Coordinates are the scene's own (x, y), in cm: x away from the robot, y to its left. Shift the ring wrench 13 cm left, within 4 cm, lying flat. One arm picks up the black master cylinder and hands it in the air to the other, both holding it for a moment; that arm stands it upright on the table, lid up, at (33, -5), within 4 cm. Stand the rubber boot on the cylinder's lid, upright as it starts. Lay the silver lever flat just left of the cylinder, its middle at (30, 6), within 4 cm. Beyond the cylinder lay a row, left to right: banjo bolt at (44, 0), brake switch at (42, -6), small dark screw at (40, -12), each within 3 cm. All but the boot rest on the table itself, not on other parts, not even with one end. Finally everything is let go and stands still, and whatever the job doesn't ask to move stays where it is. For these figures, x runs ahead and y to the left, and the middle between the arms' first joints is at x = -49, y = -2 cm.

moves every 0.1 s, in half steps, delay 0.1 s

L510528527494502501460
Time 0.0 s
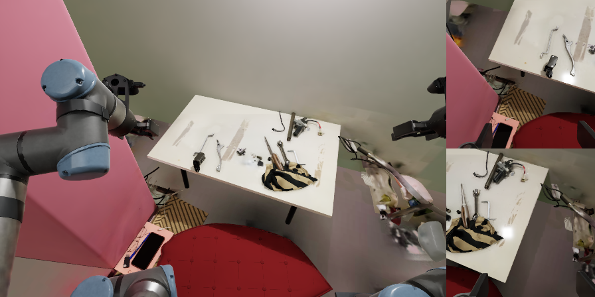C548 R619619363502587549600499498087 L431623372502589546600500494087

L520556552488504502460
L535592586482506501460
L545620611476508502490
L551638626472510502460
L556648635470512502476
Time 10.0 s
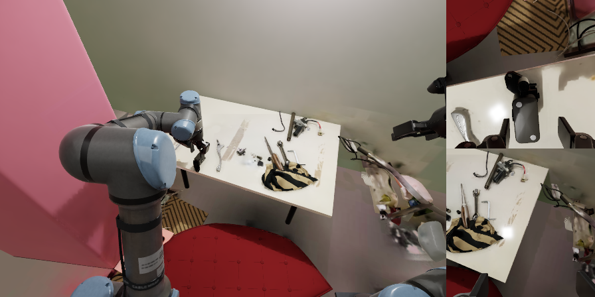C548 R619619363502587549600499498087 L462712431500600499415500553054

L506496497
L504496499
L502496500
hold
hold
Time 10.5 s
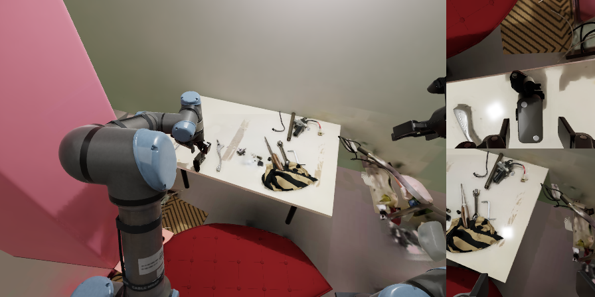C548 R619619363502587549600499498087 L462711431500600500414500551054

hold
hold
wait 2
L496512486498498500500
L492524473498494500500
L492534473
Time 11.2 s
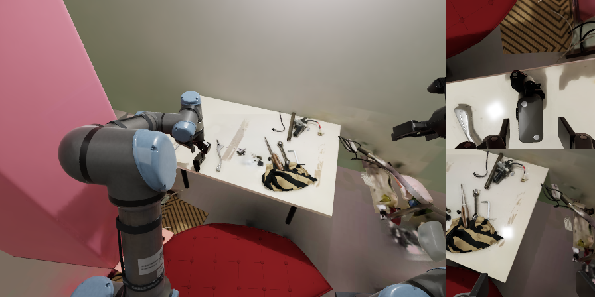C548 R619619363502587549600499498087 L462711430500600500414500552054

L493538479
L494536487
L495534495
L495528497500500500460
L498522498500500500460
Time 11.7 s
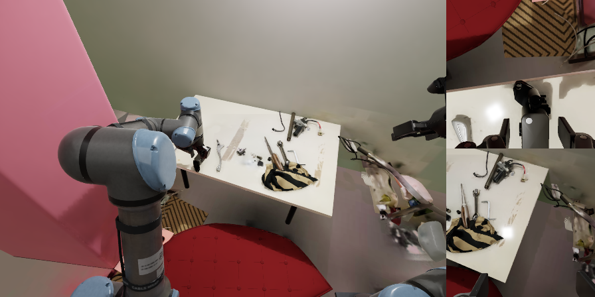C548 R619619363502587549600499498087 L462716427500600500413500550054

L498514498500500500460
L498510498
L498506498500500500461
L498506498500500500469
L498506498498500500469
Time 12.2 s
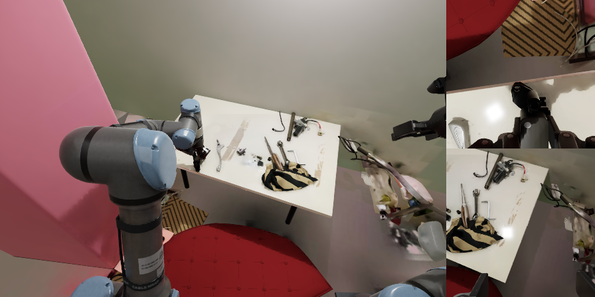C548 R619619363502587549600499498087 L462717428500600501414499550031

L498506498498498500469
L498506498
L498506498
L498506498
L498506498
L498506498
L498506498
R473518522502492500470 L500476498498506500490
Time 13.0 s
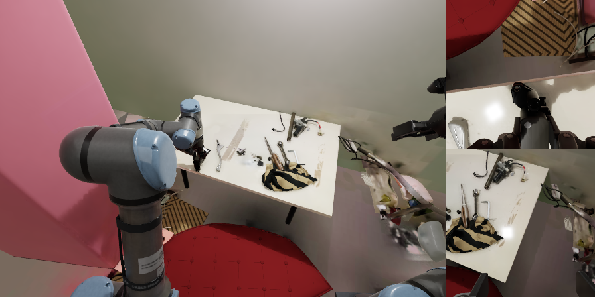C548 R619619363502587549600499498087 L461717428500600501413499550031

R446536544504484499470 L500448498498512500490
R409560572508474501470 L505416505498544500490
R382580594510466501490 L513388516502574500490
R364590607512462502480 L534400541502596498490
R353598615512458502495 L554418563502610498490
